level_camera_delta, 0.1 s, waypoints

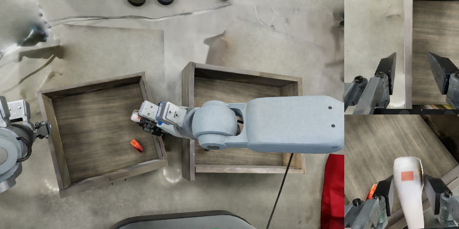R 58 713 74, -45 88 14, 31 1 95, 37. L -219 695 38, -5 98 20, 97 0 26, 40. Camera 871, 21 97 12, 98 -21 0

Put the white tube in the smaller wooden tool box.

R469511493500500499463 L500500500500500500499
